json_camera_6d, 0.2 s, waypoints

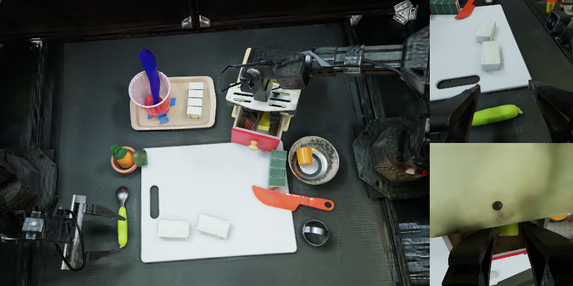R 117 -47 849, 19 43 88, 94 19 -30, 24. L -213 203 793, 94 16 31, -6 95 -32, 60. Camera 882, -1 -31 -95
{"right": {"position": [0.117, -0.047, 0.849], "rotation": [0.297, -0.881, 0.368, 0.936, 0.191, -0.296], "gripper": 0.024}, "left": {"position": [-0.213, 0.203, 0.793], "rotation": [0.345, -0.279, -0.896, -0.057, 0.947, -0.317], "gripper": 0.060}}

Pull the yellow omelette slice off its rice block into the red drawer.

{"right": {"position": [0.120, -0.035, 0.869], "rotation": [0.271, -0.916, 0.297, 0.937, 0.181, -0.300], "gripper": 0.007}, "left": {"position": [-0.213, 0.203, 0.793], "rotation": [0.345, -0.278, -0.896, -0.058, 0.947, -0.316], "gripper": 0.061}}
